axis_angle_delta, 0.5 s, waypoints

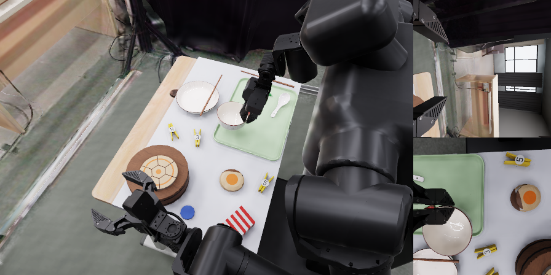R 227 -236 99, 10 0 -99, 99 1 10, 5. L 482 230 231, 95 -17 -28, -17 -99 0, 108. Camera 128 427 909, 21 -54 -82, -93 -36 0

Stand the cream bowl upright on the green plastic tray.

right position: -1.0 0.3 -3.7; rotation: 0.25 0.79 -0.57 0.8; gripper: 3.0
